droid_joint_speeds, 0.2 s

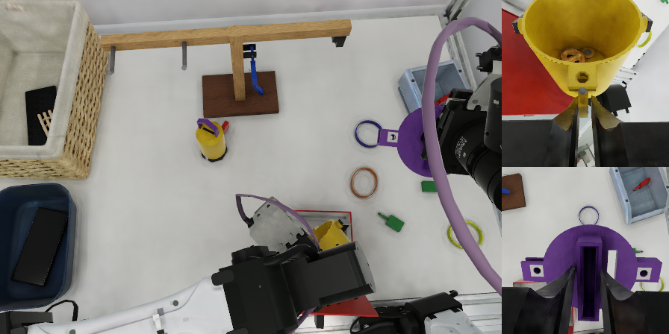R joints 11 63 82 -60 14 15, 268 -285 318, 76 -13 -64, -17 -99 0, 23. L joints -79 101 94 -57 -11 -112, 90 -126 207, 26 -38 -89, 52 -72 47, 8. Camera 68 -4 811, 33 -1 -94, -7 -100 -1

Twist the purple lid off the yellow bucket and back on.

[0.00, 0.00, 0.00, 0.00, 0.00, 0.00, 1.00, 0.37, -0.33, -0.66, 0.61, 0.61, 0.07, 1.00]
